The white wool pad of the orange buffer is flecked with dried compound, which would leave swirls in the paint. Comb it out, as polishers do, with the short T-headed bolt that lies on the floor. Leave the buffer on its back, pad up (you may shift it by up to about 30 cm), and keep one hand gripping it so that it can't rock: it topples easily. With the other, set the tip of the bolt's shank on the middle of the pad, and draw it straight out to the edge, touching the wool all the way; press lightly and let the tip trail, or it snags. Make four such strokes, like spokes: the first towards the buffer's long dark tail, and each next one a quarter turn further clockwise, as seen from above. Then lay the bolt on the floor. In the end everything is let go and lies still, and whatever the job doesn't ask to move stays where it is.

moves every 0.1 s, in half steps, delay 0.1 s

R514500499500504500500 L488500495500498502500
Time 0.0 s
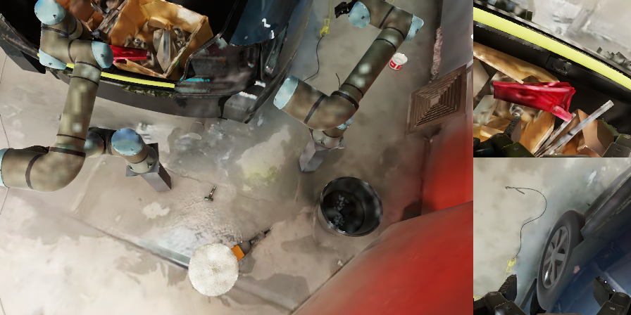C568 R618721507491588546401497488088 L352721468492588546401499484088

R528500498500508500500 L477500488498494502500
R563500492500520500500 L452500475498488504500
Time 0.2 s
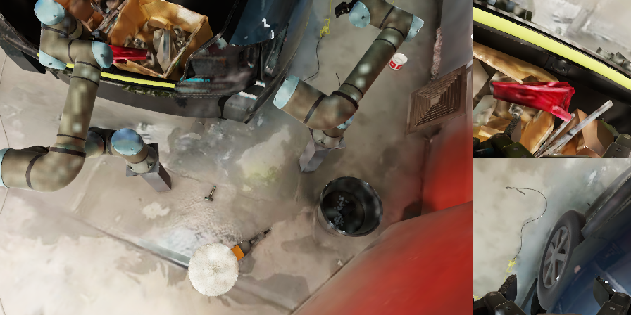C568 R619721507492588546401497489088 L351721468491588546401498483088

R585500486500530500500 L436500464496484506500
R620502472500542500500 L412500444493478510500
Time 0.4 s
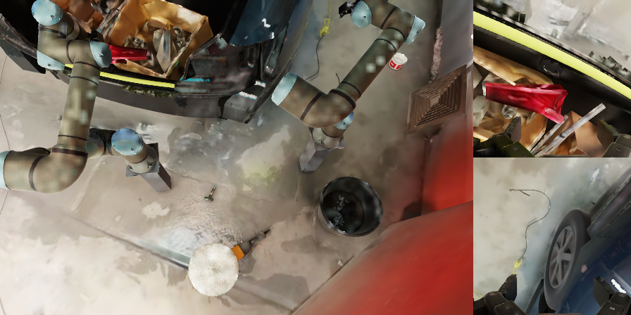C568 R625721506495588547400497495088 L346721465488589544402497480088

R637504463498548500500 L399502429491474511500
R648504448498552500500 L391502415489470511500
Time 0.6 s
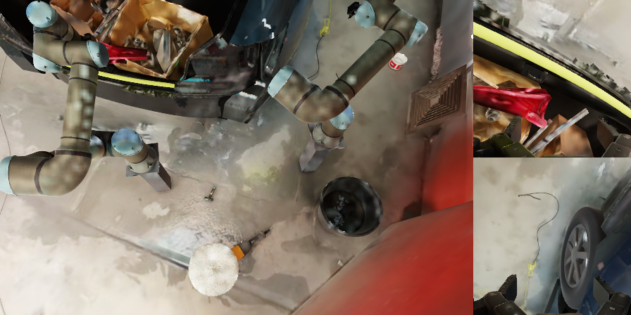C568 R636721504501588547400497509088 L338722460482589541404494473088

R644504440498552502500 L394504409489468509500
R641504425500552502500 L401506397487468507500
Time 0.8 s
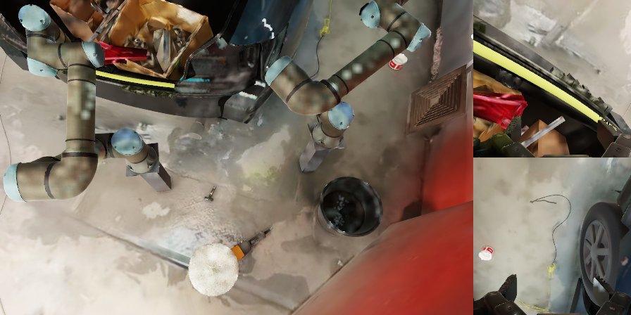C568 R649721499509589545403497525088 L328722452476590536407489464088

R636506419500552502500 L407506392487468507500
R628508408500554500500 L417508386487470507500
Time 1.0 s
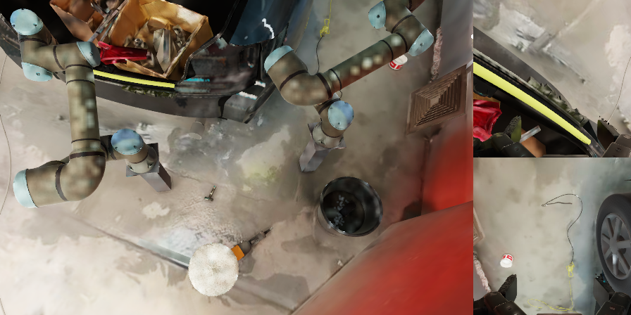C568 R662722492516589543409496541088 L319723443470591530412486455088

R621508402500554500500 L422510382487468507500
R612510389500554500500 L432514375486468505500
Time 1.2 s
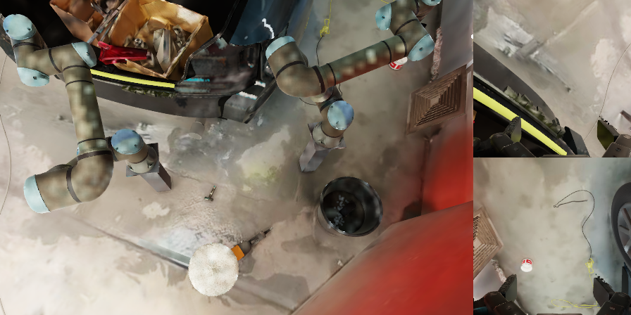C568 R674722484523589540417496556088 L312724433466591523417482447088

R606510383500552500500 L440516372484468503500
R597512374498554500500 L453518369484468501500
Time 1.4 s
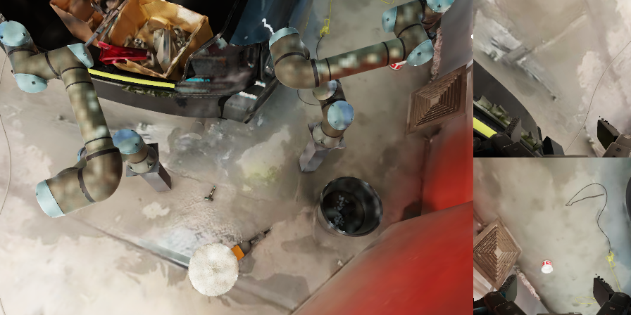C568 R684723474529589535428496569088 L306725421462591515423478440088

R591512370498554500500 L459518365484468501500
R577514363500554502500 L471522362484466499500
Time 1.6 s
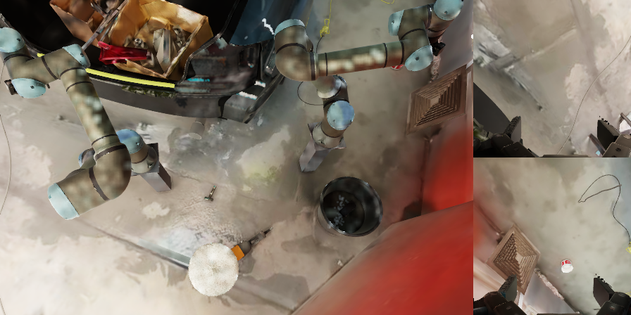C568 R693724463535589530440497580088 L302727409461592506429475434088

R570516358500554502500 L479524360484466499500
R556518353500554502500 L491528359484466495500
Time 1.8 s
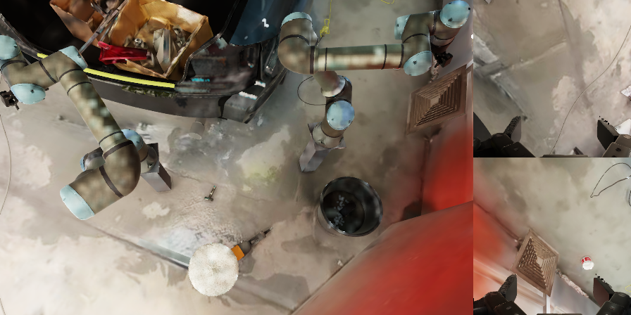C568 R700725450539589523455497589088 L299729397461592497437471428088

R550518351500554500500 L499528360484468495500
R536520346500552500500 L511530362486468493500
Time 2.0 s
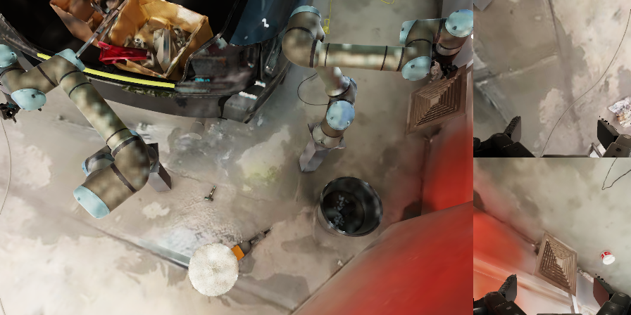C568 R705727437542589516471497596088 L298731384463592489444469423088

R528520346500552500500 L519532365486468493500
R517524343500552502500 L531536366487466491500
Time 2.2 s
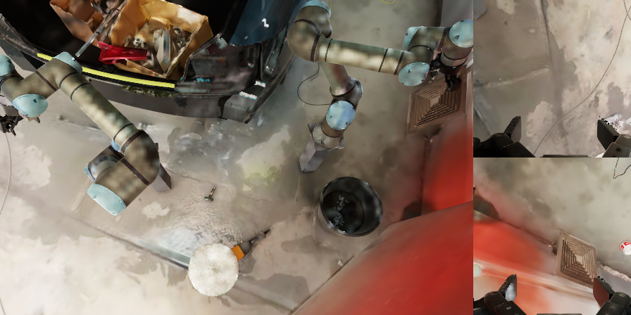C568 R708729423544589509487497599088 L299734372467592481452466419088

R508524344500552502500 L539538368487466489500
R496526343500552502500 L551540373489466487500
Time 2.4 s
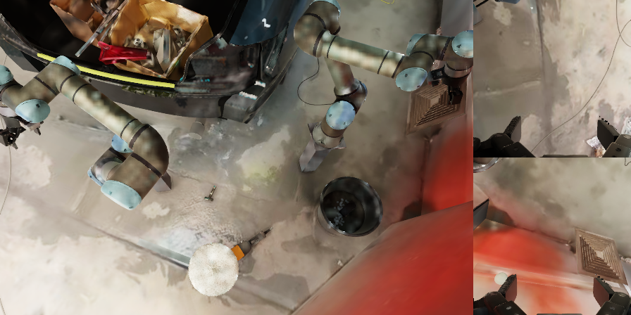C568 R710731409545590502503497600088 L302737359472592474459464416088

R488526345500552500500 L556542378489466487500
R476528346500552500500 L566546384491466485500
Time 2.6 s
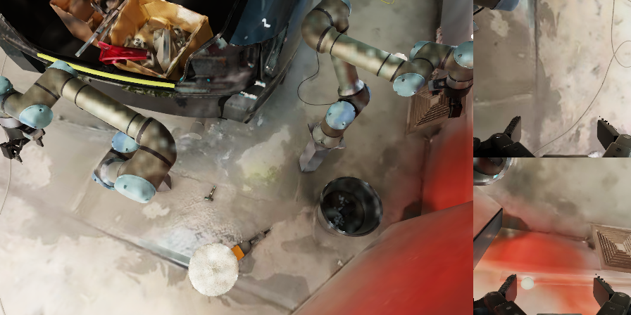C568 R709733394544590494520497598088 L307741348478592468467463413088

R468528348500550500500 L572550389491468485500
R458530351500550502500 L581552395493468483500
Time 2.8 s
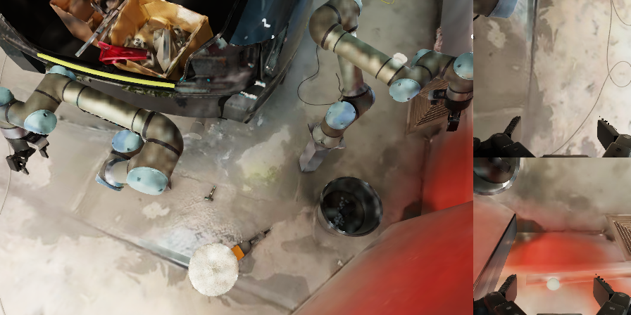C568 R707735380542590487535497593088 L313745337486592464475461411088

R452532352500550500500 L587554402493468483500
R441534358500548500500 L594556412497466484500
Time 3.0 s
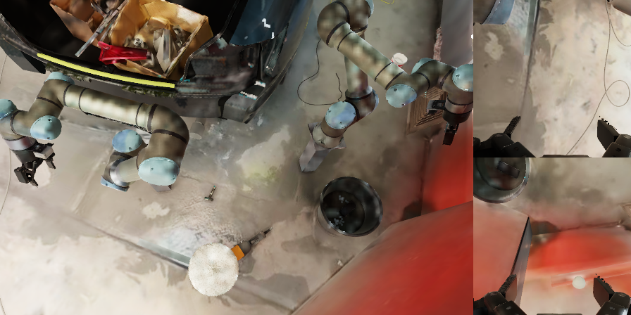C568 R703738367540590480550497587088 L320750328495592461482460410088

R433534359500548500500 L598560416497466484500
R425536363502546502500 L603564427499466484500
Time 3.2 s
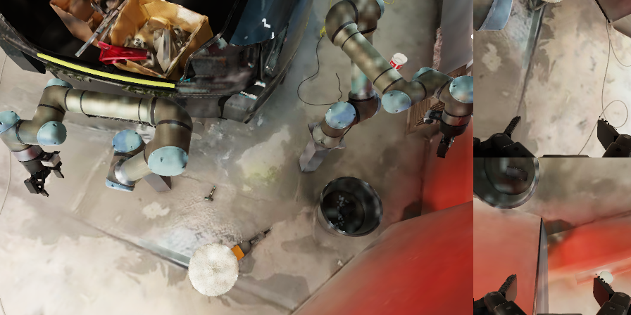C568 R698741354536590474562497578088 L329755320504591460490460409088

R421536368502546502500 L605564433499468484500
R412538374502544500500 L610568445503468484500
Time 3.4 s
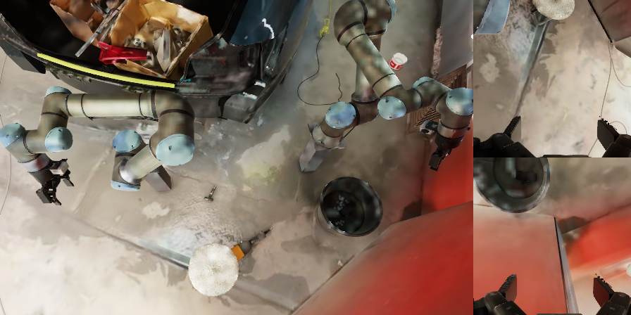C568 R691744341532590470573497568088 L339761313513591460498460408088

R406538379500546500500 L612570451503468484500
R398540383500544500500 L613574461505468484500
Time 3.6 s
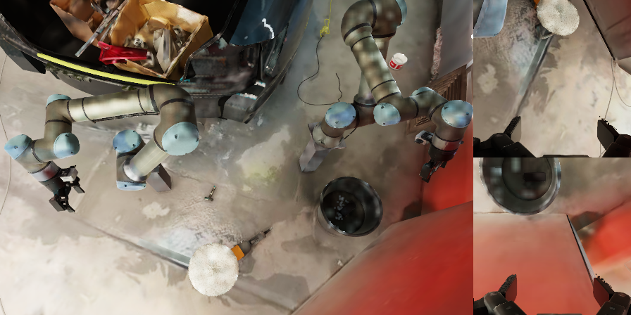C568 R683747330527590466582497557088 L349767308521590462505461408088

R395540389500544502500 L612576467505470484500
R391542394500542500500 L614580478507470484500
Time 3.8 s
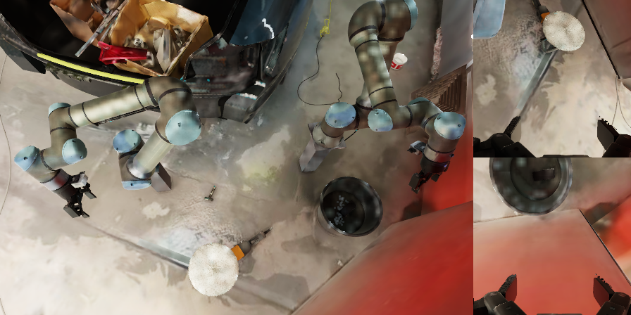C568 R674751319522590462589497545088 L359773305529590466512462408088

R387542398500542500500 L615582484509470485500
R380544406500540500500 L613584494511468487500
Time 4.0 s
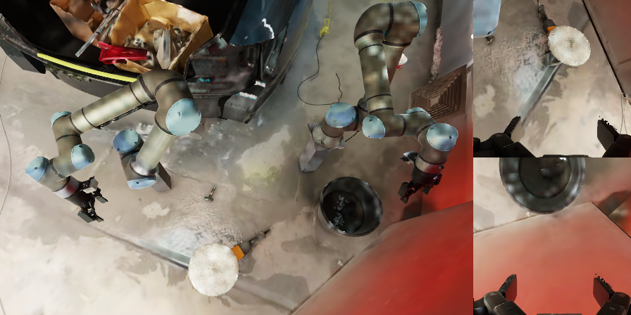C568 R667754312517590460593498536088 L367779303535589470517462409088

R378544410502538500500 L610586497511470487500
R373546417502538500500 L606590507511470489500
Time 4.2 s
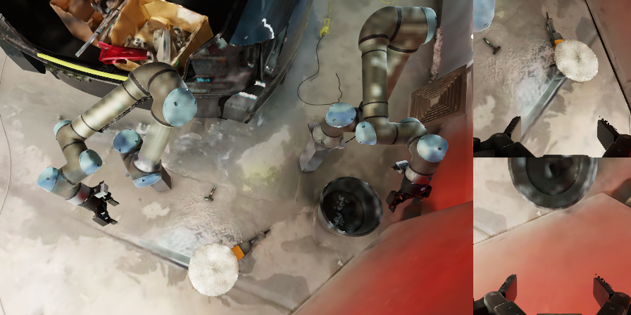C568 R653758301511590458598497520088 L380788302543588479527465410088

R371546421502536500500 L605592513511472489500
R367544427500536502500 L603596521513470491500
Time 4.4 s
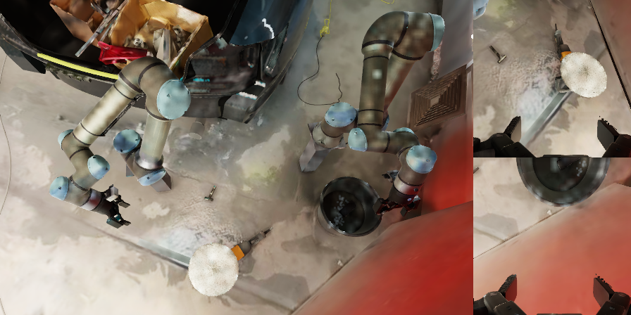C568 R645762295508590458599497512088 L387795303547587484532466411088

R364544431500536502500 L599598525513472491500
R362546437500534500500 L594600530515472491500
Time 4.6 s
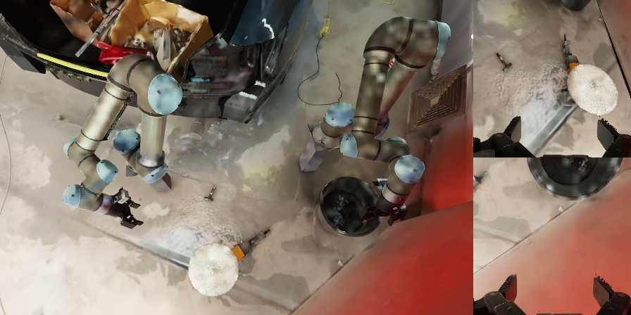C568 R629767287501590457600498498088 L398805305551586494541469414088

R362548443500534500500 L590602534515474493500
R359548448500532500500 L588604540514474495500
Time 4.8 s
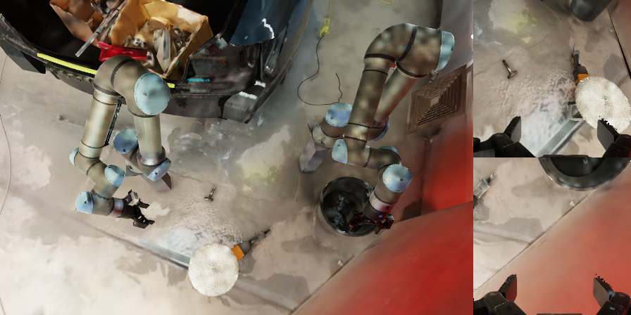C568 R617771282496590457599498487088 L407814308554584502548472417088

R357548452500532502500 L583606544514474495500
R355548456500530500500 L577608547514474495500
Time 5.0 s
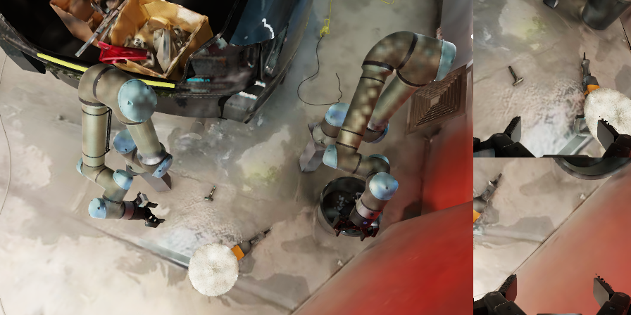C568 R608774278493590458598498479088 L413822310554584508552474419088

R354550460500530500500 L573610549516474497500
R354550466500530500500 L567612553514476497500
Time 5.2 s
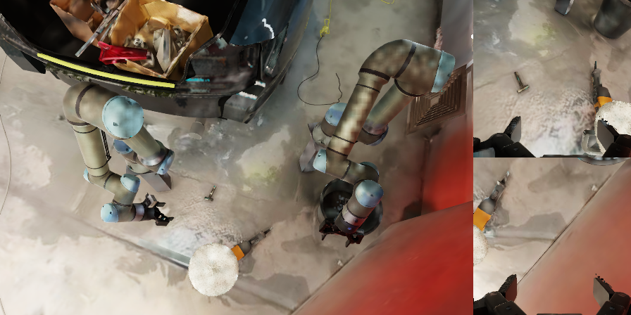C568 R591780273487590459595498467088 L422834315554582518560477423088

R354552470502530500500 L564614554514476499500
R353552476502528500500 L559616554514476499500
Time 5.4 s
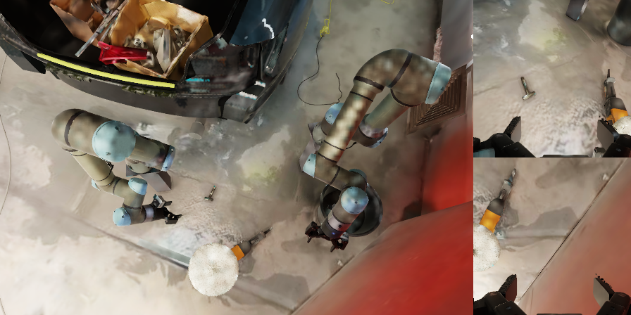C568 R578784270484590461591498459088 L428844320553581526566480427088

R351552478500528500500 L556616556514476501500
R351552484500526502500 L548618555514478501500
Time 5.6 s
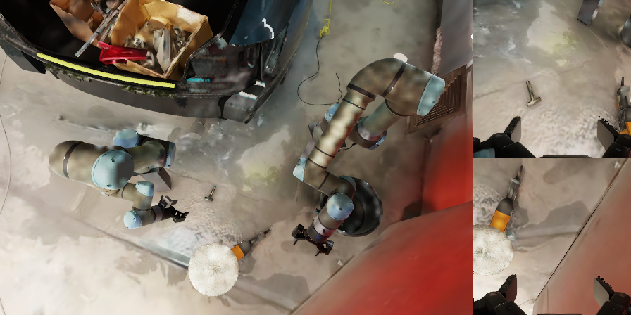C568 R565789268480591463587499451088 L433855325551579534571483432088

R351554486500526500500 L546620557514478501500
R352554492502524500500 L540622557514480503500
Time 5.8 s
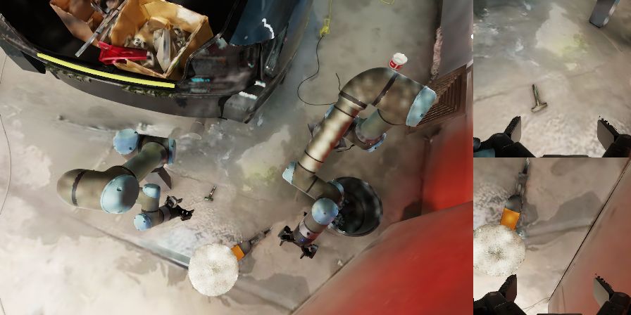C568 R551794266477590464583499444088 L437865330548578541576486436088

R352554494500524500500 L538624557514480503500
R352554498500524502500 L532624556512480503500
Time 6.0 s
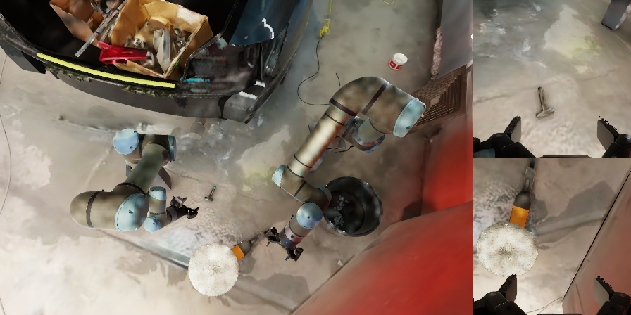C568 R538799266474591467578499437088 L441876335544576547580490441088

R352556500500524500500 L532626556512480503500
R353558504502522500500 L526624556512482505500
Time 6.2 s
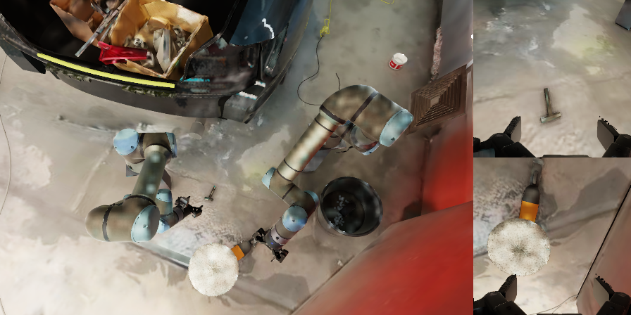C568 R524804265471590468573499432088 L444888340541575553584493446088

R353558506502522500500 L524626554512482505500
R371552507500518500500 L517608543510484505500
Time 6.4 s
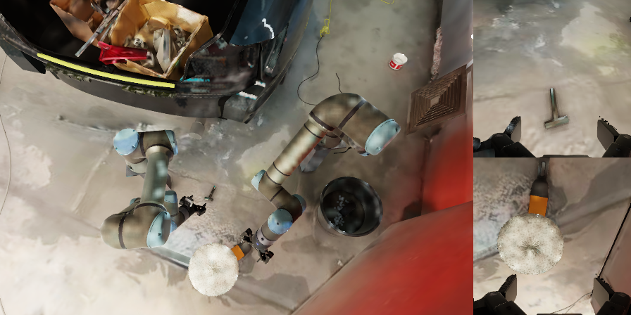C568 R511809266469591471568500427088 L447899345536573558587496451088

R385544508500516500500 L516592537508486503500
R419532507500510500500 L508562527506492502500
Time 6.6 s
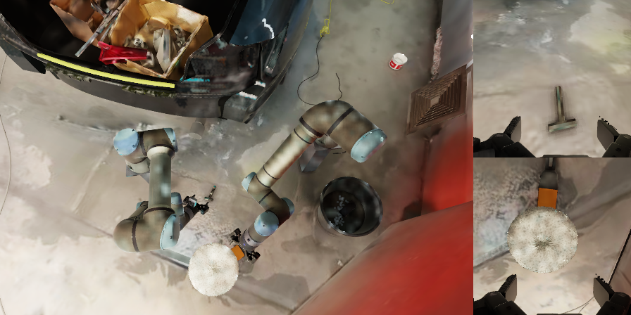C568 R499813267468591473564500423088 L448909349532572562589498455088

R441526506500508500500 L507546520504494502500
R474514502 L503522510
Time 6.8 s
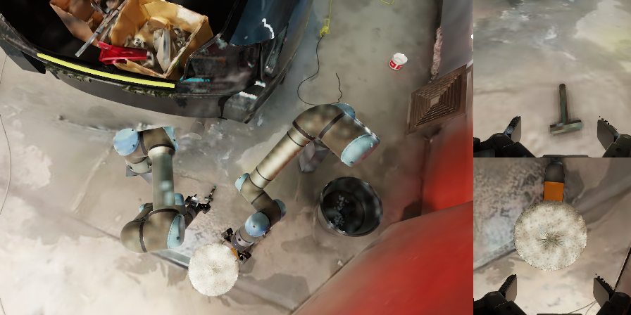C568 R492816267467591474561500421088 L449914351530571564591500457088

R488506501 L502510504
hold
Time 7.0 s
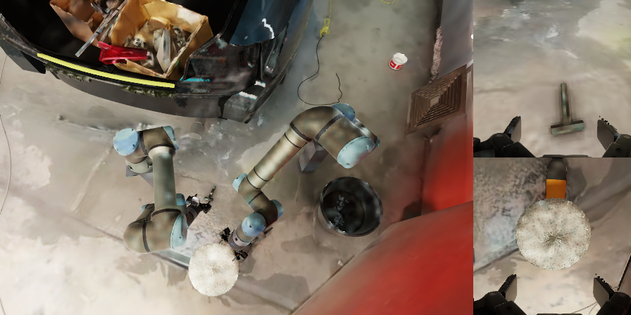C568 R490817268466591474560500420088 L449916352529571564591500458088

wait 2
L506508502
L512516505
L529538516500500500487
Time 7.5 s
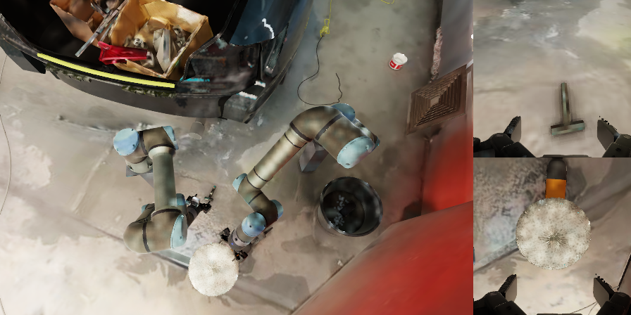C568 R489817267466591474560500420088 L450917352529571564591500458088

L541552523500500500487
L542562537500500500478
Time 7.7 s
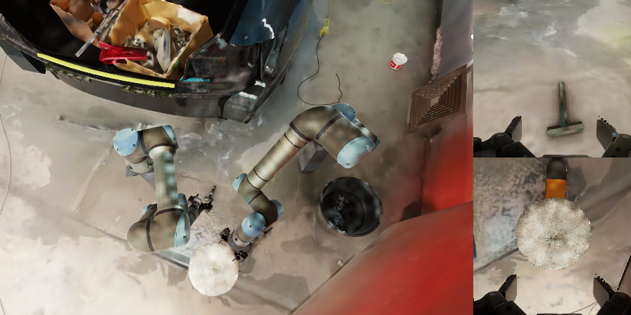C568 R490817267466591474560500420088 L452920354529571564591500458081

L533560542500500500490
L520546537500500500488
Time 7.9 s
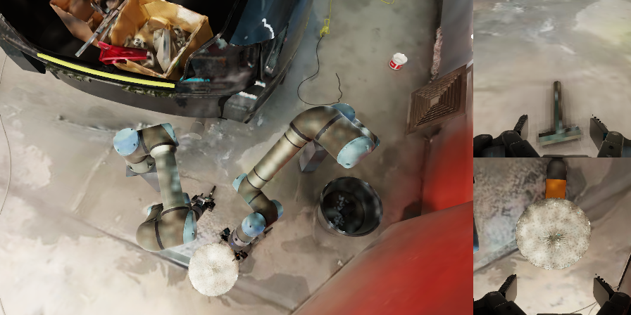C568 R490817267466591474560500420088 L456926357529571564591500458069

L514530527
L507516515500500498460
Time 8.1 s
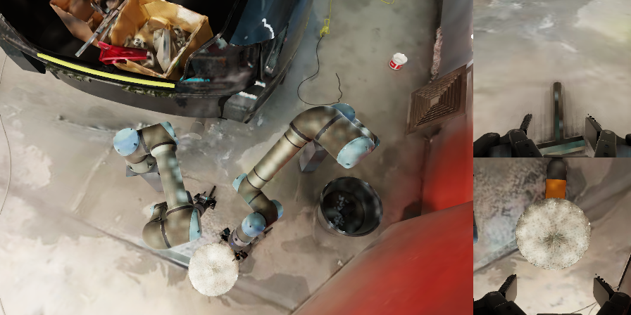C568 R490817267466591474560500420088 L458930360529571564591501458063

L505512512500500498460
L502506504500500500460
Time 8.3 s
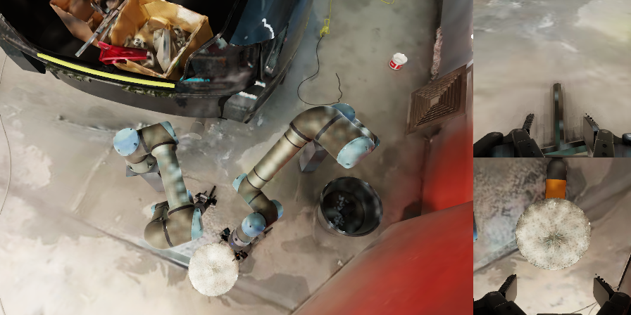C568 R490817267466591474560500420088 L459931362529571564591500458052

L502502502500500500460
L502500500500500500472
